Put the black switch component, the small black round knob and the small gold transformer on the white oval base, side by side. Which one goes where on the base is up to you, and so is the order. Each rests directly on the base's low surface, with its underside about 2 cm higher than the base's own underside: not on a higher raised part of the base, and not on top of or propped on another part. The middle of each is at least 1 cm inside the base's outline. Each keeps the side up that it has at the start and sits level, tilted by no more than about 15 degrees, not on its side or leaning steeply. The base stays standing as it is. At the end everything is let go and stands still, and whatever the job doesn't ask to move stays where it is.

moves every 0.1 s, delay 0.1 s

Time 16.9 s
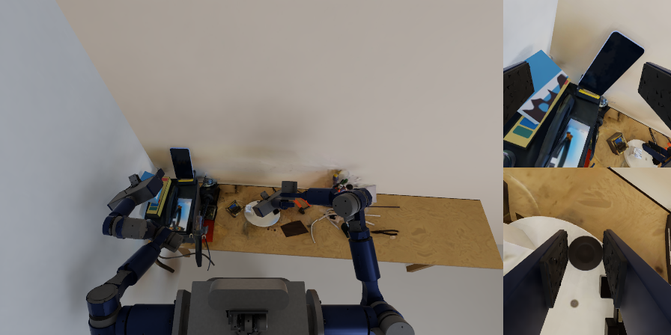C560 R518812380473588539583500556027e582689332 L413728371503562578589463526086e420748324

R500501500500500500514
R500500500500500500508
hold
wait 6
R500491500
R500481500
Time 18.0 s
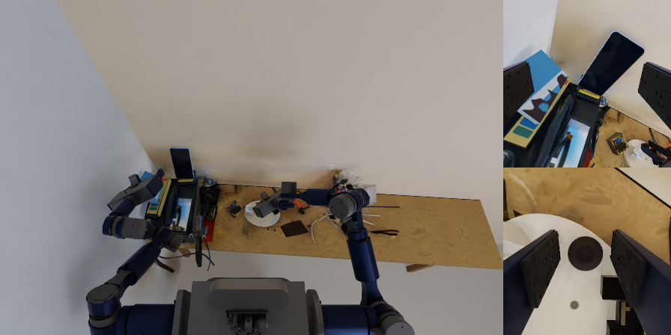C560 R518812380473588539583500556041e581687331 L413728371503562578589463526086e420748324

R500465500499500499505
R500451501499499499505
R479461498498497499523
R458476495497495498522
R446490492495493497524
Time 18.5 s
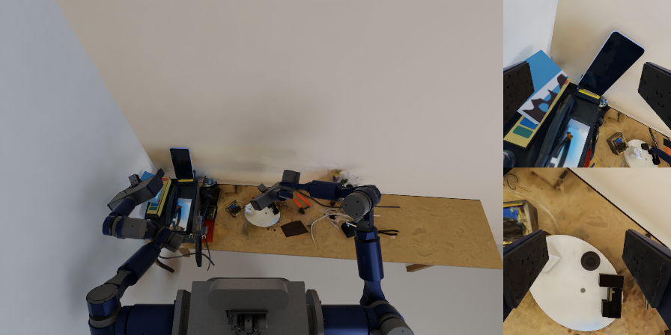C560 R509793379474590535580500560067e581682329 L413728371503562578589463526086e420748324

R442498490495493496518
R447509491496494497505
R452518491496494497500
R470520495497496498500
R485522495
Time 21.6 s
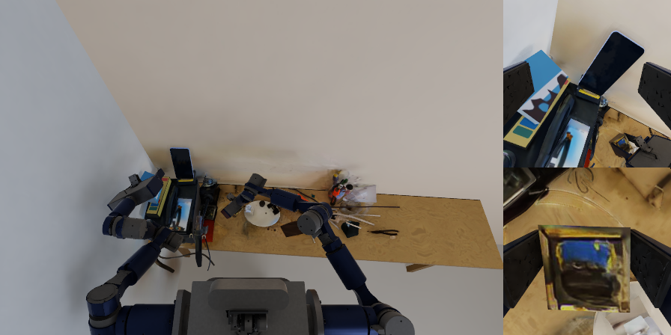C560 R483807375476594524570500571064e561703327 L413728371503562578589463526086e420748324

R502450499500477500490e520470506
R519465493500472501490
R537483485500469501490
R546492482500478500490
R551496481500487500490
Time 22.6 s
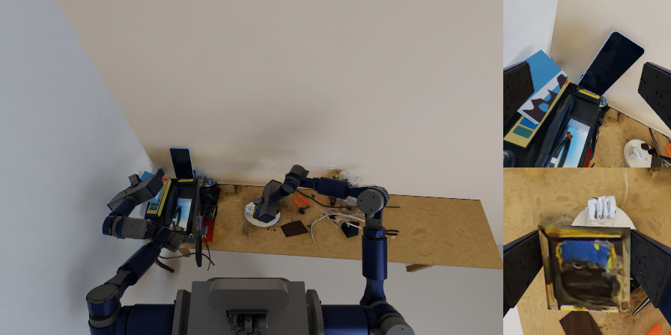C560 R513792361467594507523500597064e595684332 L413728371503562578589463526086e420748324

Re498494498
hold
hold
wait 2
R500508501
R500516500
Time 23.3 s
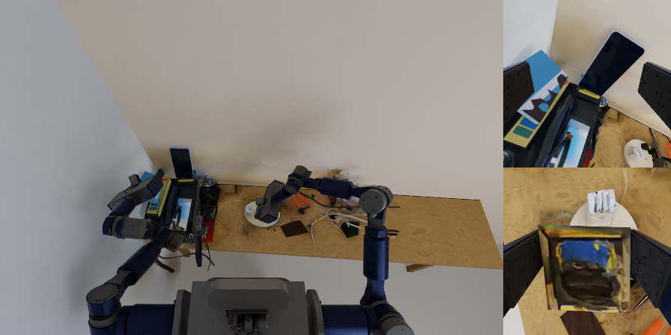C560 R514792361467594508524500597064e596684331 L413728371503562578589463526086e420748324

R500528500
R500537500
R501532498
R501523499
R499515500
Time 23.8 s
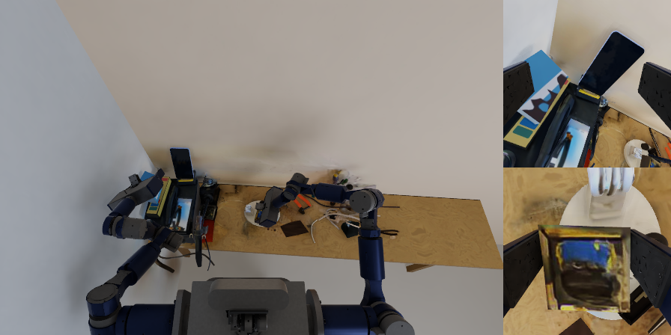C560 R514808361467594508524500597064e593692333 L413728371503562578589463526086e420748324

R500511499e492500500
R500505500500500500514e494497499
R500501500500500500514
R500500500500500500508
hold
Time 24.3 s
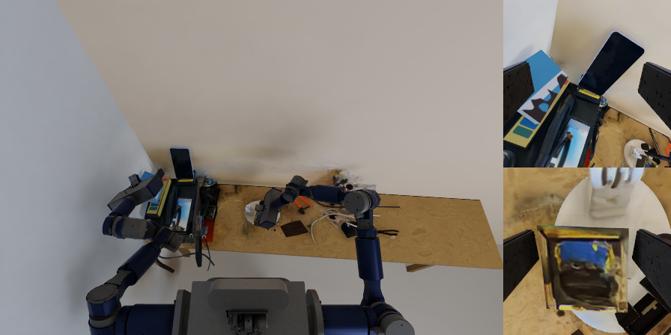C560 R514810361467594508523500597079e592693333 L413728371503562578589463526086e420748324

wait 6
R500489500
R500478500
R514467495501502504500
R528460490502503507500
R544474488505506515508
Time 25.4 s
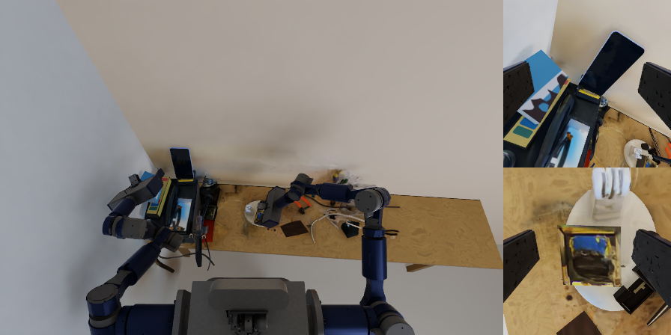C560 R517799359463593509524500597078e599686331 L413728371503562578589463526086e420748324

R554490484507509523508
R544497485505507517500
R528497491503504509500
R513498496501502504500
R503500500
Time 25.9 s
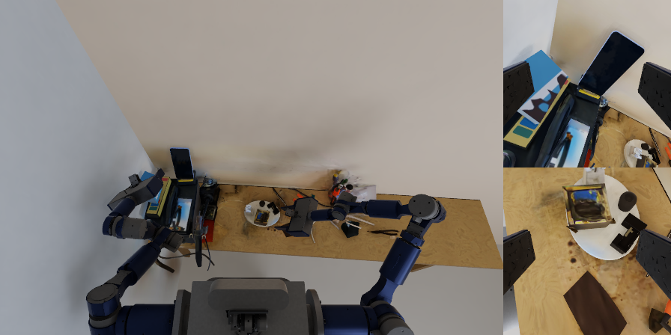C560 R539795352443579521535500594085e631683321 L413728371503562578589463526086e420748324

hold
hold
hold
hold
hold
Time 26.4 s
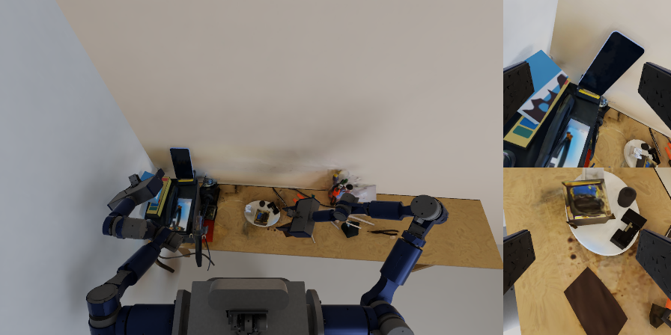C560 R538795353442579521535500594085e632684321 L413728371503562578589463526086e420748324

hold
hold
hold
hold
hold
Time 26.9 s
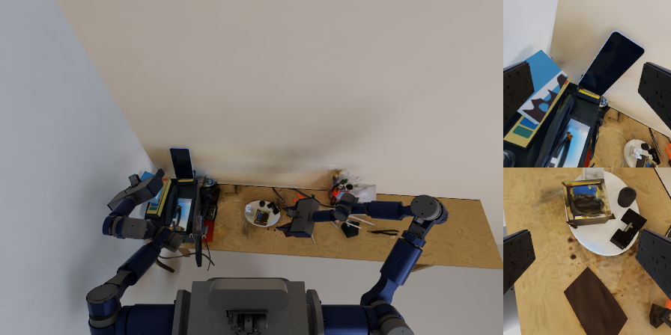C560 R538795353442579521535500594085e632684321 L413728371503562578589463526086e420748324

hold
hold
hold
hold
hold
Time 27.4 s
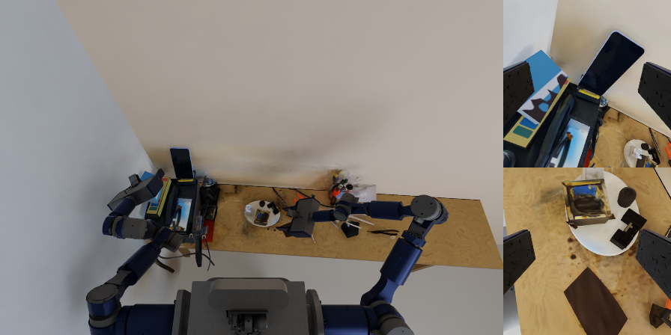C560 R538795353442579521535500594085e632684321 L413728371503562578589463526086e420748324

done
